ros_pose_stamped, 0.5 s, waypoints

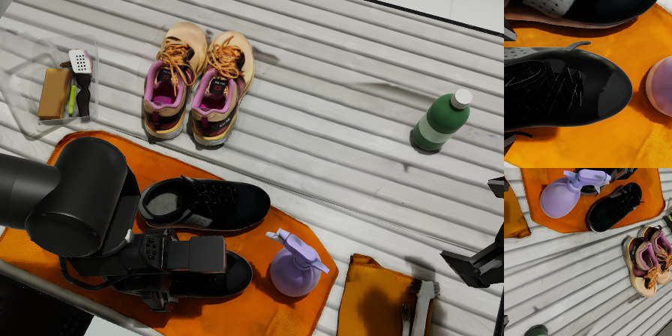R 374 -187 265, 19 54 -82, 94 -34 0, 106. L 209 172 59, 6 -17 -98, -94 -35 0, 86. Camera 163 16 826, 32 11 -94, 33 -94 0
right_pose: {position: {x: 0.3736, y: -0.1870, z: 0.2649}, orientation: {x: -0.780, y: -0.549, z: -0.244, w: 0.174}}
right_gripper: {position: 0.1063}
left_pose: {position: {x: 0.2093, y: 0.1719, z: 0.0587}, orientation: {x: 0.817, y: -0.570, z: 0.072, w: 0.051}}
left_gripper: {position: 0.0857}

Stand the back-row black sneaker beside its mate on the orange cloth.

right_pose: {position: {x: 0.3733, y: -0.1869, z: 0.2649}, orientation: {x: -0.780, y: -0.549, z: -0.244, w: 0.174}}
right_gripper: {position: 0.1062}
left_pose: {position: {x: 0.2085, y: 0.1731, z: 0.1059}, orientation: {x: 0.819, y: -0.567, z: 0.072, w: 0.050}}
left_gripper: {position: 0.0912}
